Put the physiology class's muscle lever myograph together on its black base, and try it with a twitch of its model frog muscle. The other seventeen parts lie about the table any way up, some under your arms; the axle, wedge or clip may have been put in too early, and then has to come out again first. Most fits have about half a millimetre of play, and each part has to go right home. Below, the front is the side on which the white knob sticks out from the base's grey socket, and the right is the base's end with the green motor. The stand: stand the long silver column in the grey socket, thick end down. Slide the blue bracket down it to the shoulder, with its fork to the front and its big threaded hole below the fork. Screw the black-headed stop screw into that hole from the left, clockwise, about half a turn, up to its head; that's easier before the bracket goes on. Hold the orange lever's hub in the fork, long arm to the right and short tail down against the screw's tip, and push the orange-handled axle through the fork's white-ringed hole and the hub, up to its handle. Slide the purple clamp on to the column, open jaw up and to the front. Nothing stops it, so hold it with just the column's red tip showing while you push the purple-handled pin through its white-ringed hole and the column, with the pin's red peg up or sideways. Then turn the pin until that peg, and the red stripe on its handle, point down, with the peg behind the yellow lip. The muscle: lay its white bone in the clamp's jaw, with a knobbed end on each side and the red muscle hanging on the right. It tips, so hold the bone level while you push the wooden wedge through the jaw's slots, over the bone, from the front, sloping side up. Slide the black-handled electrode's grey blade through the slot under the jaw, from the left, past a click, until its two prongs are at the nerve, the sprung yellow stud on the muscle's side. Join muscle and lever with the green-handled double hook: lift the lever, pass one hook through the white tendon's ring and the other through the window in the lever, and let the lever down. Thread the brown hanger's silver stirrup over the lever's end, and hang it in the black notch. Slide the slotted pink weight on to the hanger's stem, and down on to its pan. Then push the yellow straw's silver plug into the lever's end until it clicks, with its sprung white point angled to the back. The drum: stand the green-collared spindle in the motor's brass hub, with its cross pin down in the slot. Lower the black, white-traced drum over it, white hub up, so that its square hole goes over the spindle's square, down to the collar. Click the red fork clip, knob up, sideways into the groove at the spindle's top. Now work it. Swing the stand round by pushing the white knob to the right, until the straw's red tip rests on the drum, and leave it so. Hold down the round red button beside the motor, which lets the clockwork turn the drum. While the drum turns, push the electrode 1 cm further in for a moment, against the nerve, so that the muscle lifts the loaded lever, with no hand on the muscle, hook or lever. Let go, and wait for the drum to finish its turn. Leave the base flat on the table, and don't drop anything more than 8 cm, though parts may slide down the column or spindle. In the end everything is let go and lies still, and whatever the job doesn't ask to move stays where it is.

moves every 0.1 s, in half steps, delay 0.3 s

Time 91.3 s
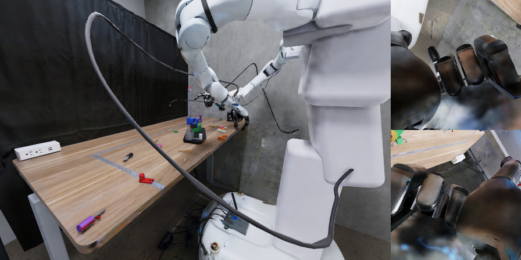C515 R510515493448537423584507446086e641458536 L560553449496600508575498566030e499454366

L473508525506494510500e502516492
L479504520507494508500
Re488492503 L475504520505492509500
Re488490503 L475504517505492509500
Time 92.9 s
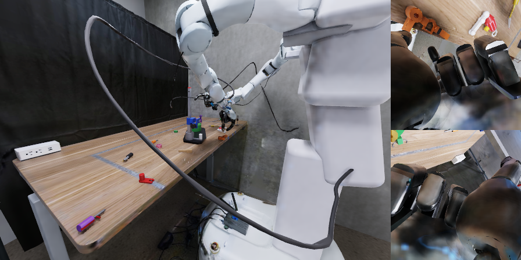C515 R510515493448537423584507446086e639456537 L544557461475595517565504576030e499457364

hold
hold
L497518499498496501500
L495534496497494502500
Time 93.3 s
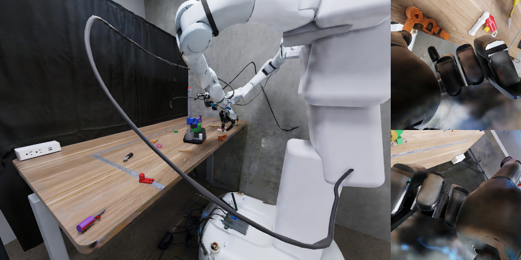C515 R510515493448537423584507446086e639455537 L544557461475595517565504576030e499457364

L495542496
L495538496498498501500
L496530498
L501518497
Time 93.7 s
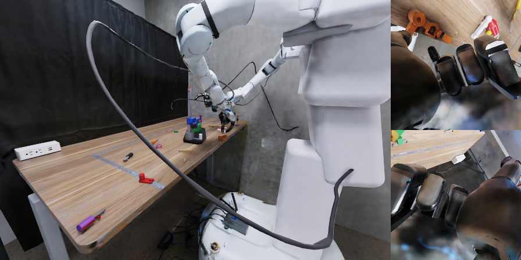C515 R510515493448537423584507446086e639455537 L543562461474595515563505577030e500459364

L500514500
L498514501
L497518499
L499518498
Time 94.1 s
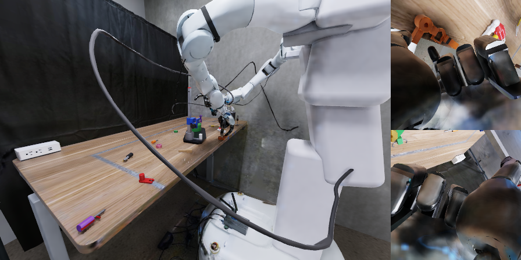C515 R510515493448537423584507446086e639455537 L543566461473595515563506578030e500461365

L498518501
L498516501
L500510500
L501504497
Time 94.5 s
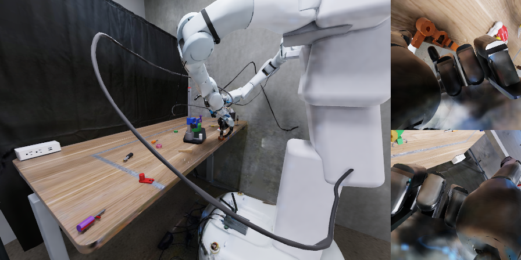C515 R510515493448537423584507446086e639455537 L542569461473595515563506578030e501463366

hold
hold
L502508499499498498486
L502514499499498498486
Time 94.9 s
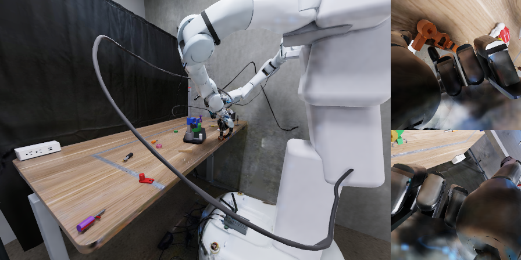C515 R510515493448537423584507446086e639455537 L542570462473595515563506578030e501463366

L502510499498500501495
L502504499
hold
hold
hold
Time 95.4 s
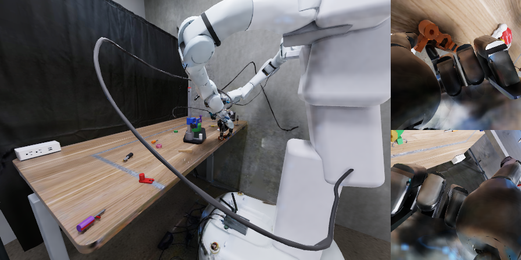C515 R510515493448537423584507446086e639455537 L542571462473595514562506578016e501464367

L499500498500500500484
L499500498500500500484
hold
hold
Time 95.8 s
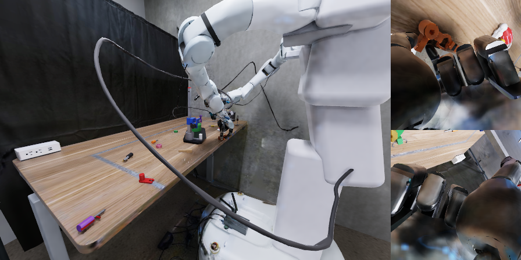C515 R510515493448537423584507446086e639455537 L542571462473595514562506578007e501464367

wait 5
R505502504490500499500 L499470503501500502496
R511506507481498495500 L499440503502502503496
R517514509478498490500 L498420508506502506496
R512510504487500494500 L498446508505502504496
R514508503485500495500 L497448511507504512496
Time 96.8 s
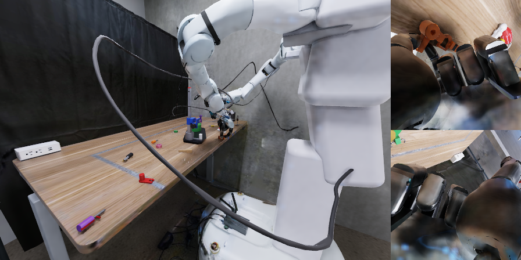C515 R511515494449532421584502446086e638456537 L542567461472595514563507578007e500462365

R517508506477498493500 L493436511510506520496
R519512508476498491500 L495428515511506522496
R519514508476498491460 L494428517512506523496
R519512508473498490460 L491424517514508527496
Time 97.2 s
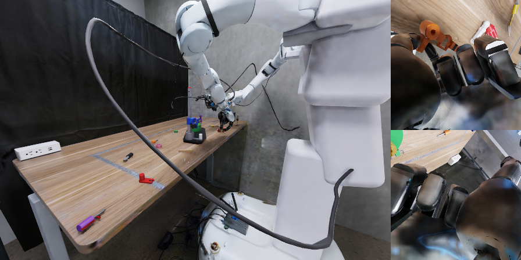C515 R513516495450523416585491447086e639457537 L540555462464592518564510576007e499455363

R517512506479498492468e491502501 L493436516512508521496e499484487
R519512508477498493489e491504501 L495436515513508522496e498486489
R521512508472498491495 L491432517514508527496
R517512506479500492500 L498446513511506519496
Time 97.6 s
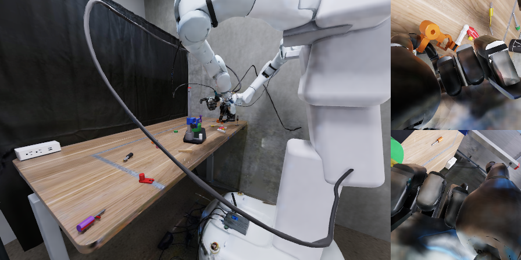C515 R516517497452511413584478451039e639459537 L538542464451583527565515574007e498450361

R519514505476498491500 L494446513512506521496
R523510507469496491500 L488438514513508529496
R527516510465498488500 L488428519516510535496
R526516508465498488500 L491432520518510534496
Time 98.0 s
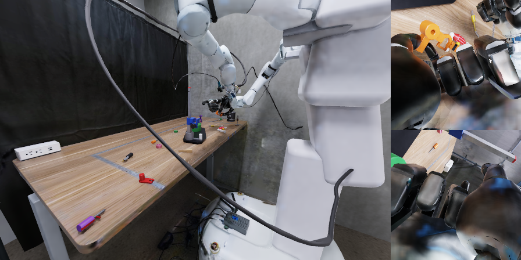C515 R519518498453498412583465457032e638460536 L536532466440571535565519573007e498446360

R526514508465498488500 L493440516517510532496
R526514508465496488500 L493444516515510533496
R526514508464496487500 L493450516515510533496
R527514510464498487500 L492456514515512533496e499508510
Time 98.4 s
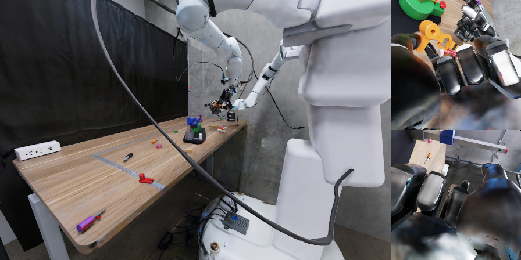C515 R524520501454479414580450469032e639463536 L532519470427550546564527572007e498442361

R525510511465498488500 L491466512513510534496e501516509
R526510508465498488500e500504500 L491470512514510531496
R524510509463498489500 L493474516514510531496
R525514506463496489500 L492482510514508531496
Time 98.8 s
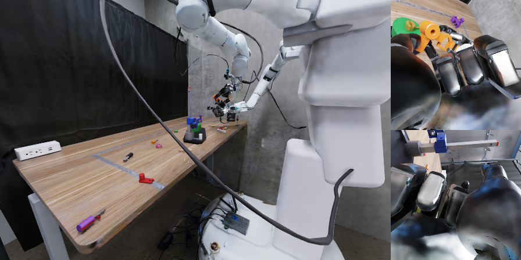C515 R529522503453462421576437485032e640464535 L529510473421525555561535571007e498442363

R525514506465496488500 L493490511514510531496
R524512509465498488500 L492498510511510531496
R513498499468498489500 L491504508511508531496
R503488489470498490500 L489506509512508532496
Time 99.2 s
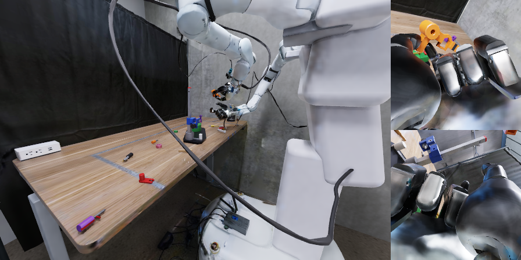C515 R534524505450447432571430503032e640465535 L526503477422498562557541572007e498446365

R497484488484498496500 L486516508512508532496
R500492493 L486522508510508532496
L484528508510508532496
L483528510512508532496
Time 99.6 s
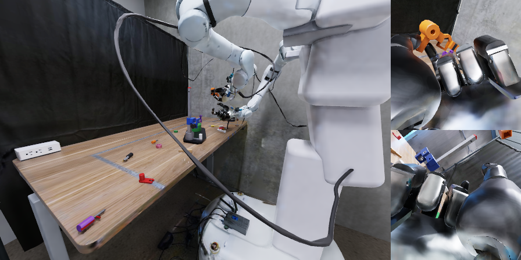C515 R535524505447438442566427517032e642465535 L524501480430473566551545573007e498450367

Re490494503 L482536509511506531496
Re488494503 L484536508508506525496
L487528505505504520496
L490522506505502516496
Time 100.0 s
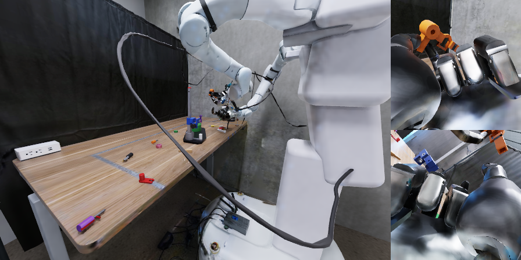C515 R535523505447438442566427517032e641464535 L521505482442451566544549575007e499454371

L494518506505502513496
L492518507505504513496e505502532
L492518507505504513496e504498535
L490516506505502513496
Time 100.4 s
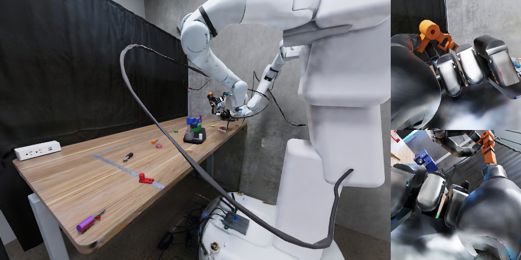C515 R535523505447438442566427517032e641464535 L519509484451442565540551576007e500457375

L492512502503502510496
Re488494503 L498508501
Re488494503
hold
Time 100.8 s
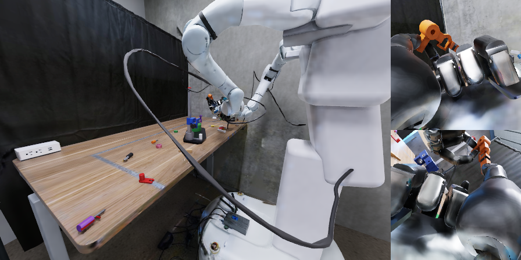C515 R535523505447438442566427518032e640464535 L517511485457436563537551577007e500458379

hold
hold
hold
hold
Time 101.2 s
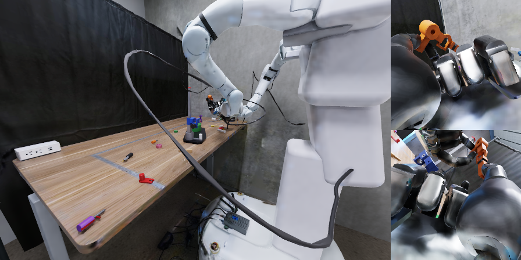C515 R535523505447438442566427518032e639463535 L517512485458435564537551577007e500458379

hold
hold
hold
R488488500501498502500
R476478498502496503500
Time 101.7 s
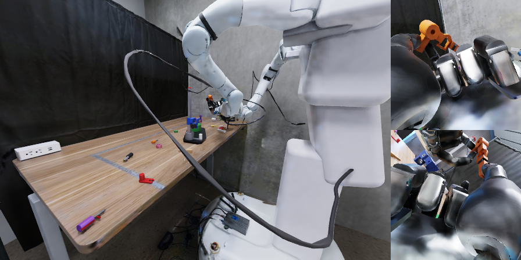C515 R535523505447438442566427518032e638463536 L518512485458435564538551577007e501458379

R470472492503496505500
R471474487
R477474481
R480472475
R490482483
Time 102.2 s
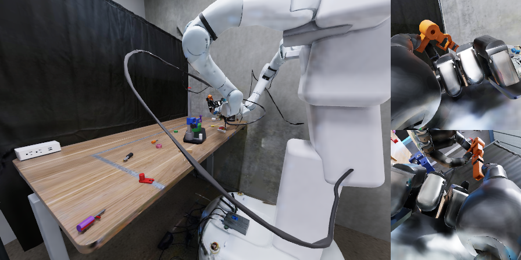C515 R530519504450438440568428518032e637462536 L518512485458435564538551577007e501458379

R496494493
hold
hold
R500502500502500499469
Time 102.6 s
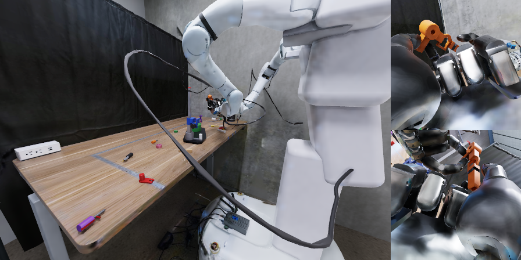C515 R528515501450437440568429518032e637460536 L518512485458435564538551577007e501458379

R500502500502500499469
R502500499500500500492
R502500499500500500492
R500500500500500500492
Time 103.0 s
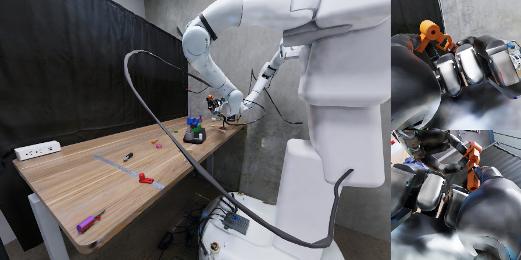C515 R528516501450438439568429518011e637460536 L518512485458435563538551577007e501458379

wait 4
L500500500500500500519
L500500500500500500519
L500500500500500500513
hold
hold
hold
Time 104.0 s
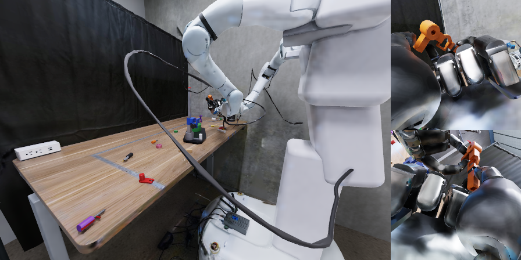C515 R528516501450438440568429518011e637460536 L518512485458435564538551577020e501458379

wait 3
L507512489
L514524477
L519532473
L517530474
L514522480
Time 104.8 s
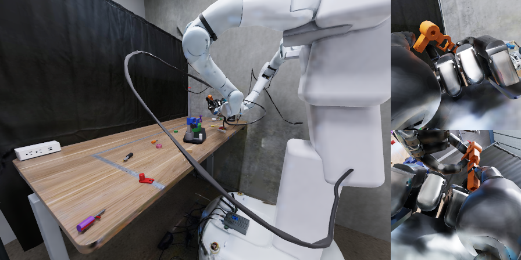C515 R528516501450438440568429518011e637460536 L519513483458435563537551578021e501460379

L509516488e503504510
L505512490e502502511
L507510491
L505512490
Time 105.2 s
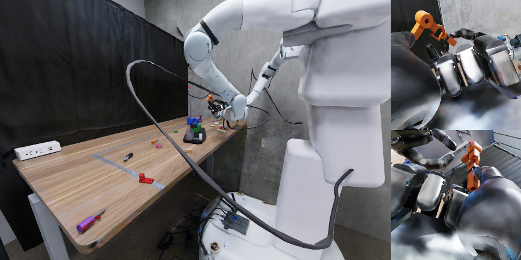C515 R528516501450438440568429518011e637460536 L521517479457435563537551578021e502463379

L507514489
L509514488
L508512490
L506508494
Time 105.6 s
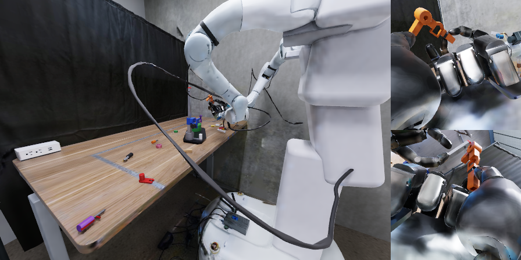C515 R528516501450438440568429517011e637460536 L522519477458435563537551577021e502464379

L503504498
hold
hold
hold
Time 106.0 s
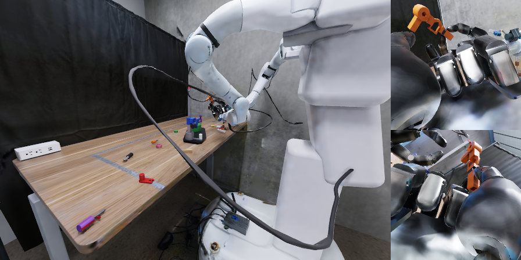C515 R528516501450438440568429518011e637460536 L523520476457435563537551577021e503466379

hold
L507526484490490495500
L512550469479478489500
L516538476484484489500
L514530477487486487500
L504542465481480484500e518552452
L506550452477476477514e522560436
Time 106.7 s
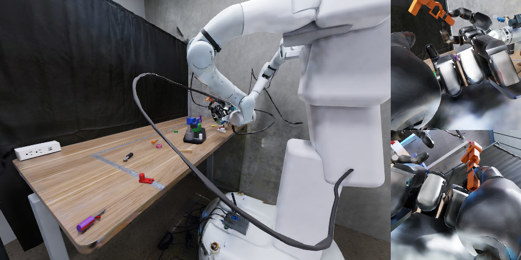C515 R528516501450438440568429518011e637460536 L525528472449444565533557575021e505472376

L502546450477474474514
L499536452482476474507
L493532450485478472500
L488528449487480471500
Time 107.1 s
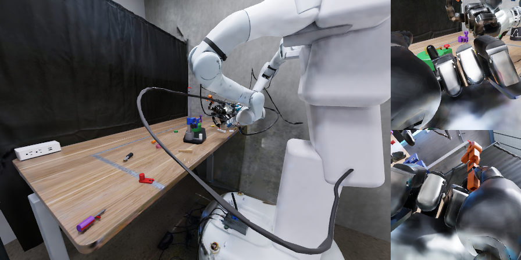C515 R528516501450438440568429518011e637460536 L525539461430465563529565570033e508480367

L487528447486480469500e509502437
L484524446489480467500e508496432
L484522446491478466500
L484516449494480466500
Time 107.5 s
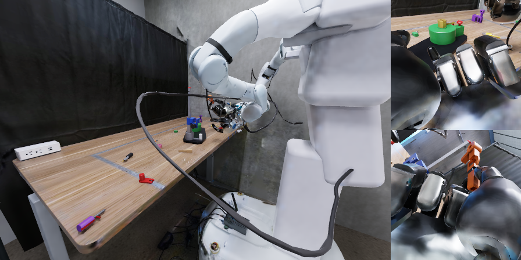C515 R528516501450438440568429518011e637460536 L523545452418484555532567567033e509481358

L483512452497480467500
L478510452497480467500
L479506457498480466500
L478502460501480467500
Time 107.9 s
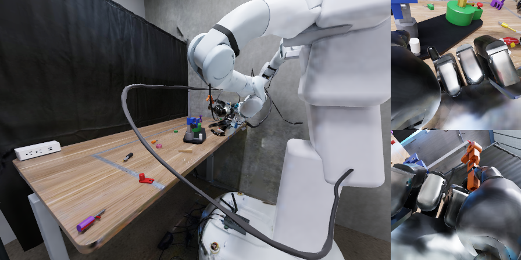C515 R528516501450438440568429518011e637460536 L520551440410509543538562568033e510477345

L477500462504480467500
L477500465504480467500
L477498469507480468500
L475492473508478470500
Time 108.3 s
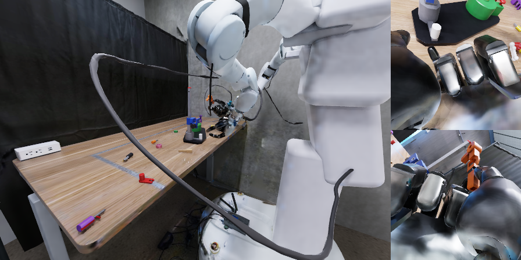C515 R528516501450438440568429518011e637460536 L516553430410532530543553573033e513467332

L475494473507478468500
L470490481509478469500
L465488484511476472500
L465488488511476472500
